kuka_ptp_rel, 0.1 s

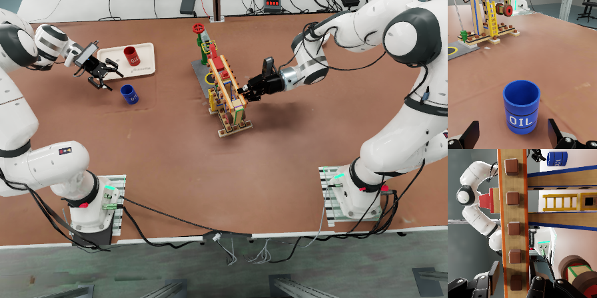R joints 10 22 16 -137 94 99 -67, 320 -76 211, -29 96 0, -3 -1 -100, 41. L joints 19 44 -5 -97 -35 92 151, 509 476 77, -44 -75 -50, -87 50 2, 86. Camera -257 11 1030, 39 -1 -92, -5 -100 -1

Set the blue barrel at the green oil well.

R: GRIP(40.4)
L: PTP_REL {A1 0.80, A2 0.08, A3 -0.99, A4 -0.21, A5 0.64, A6 0.34, A7 -0.21}
L: GRIP(85.7)
